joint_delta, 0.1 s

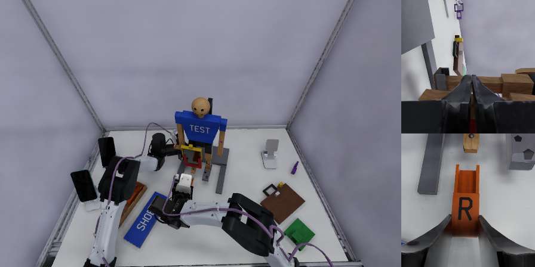R joints 66 122 80 -22 65 63, 310 43 63, 91 -20 -37, -23 -97 -3, 31. L joints -16 141 91 41 59 -77, 490 -5 118, 25 -96 -8, -8 -10 99, 0. Camera -79 -18 836, 69 -1 -72, -2 -100 0

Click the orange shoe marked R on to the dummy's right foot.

R477502490561499453469 L500501498500501499500
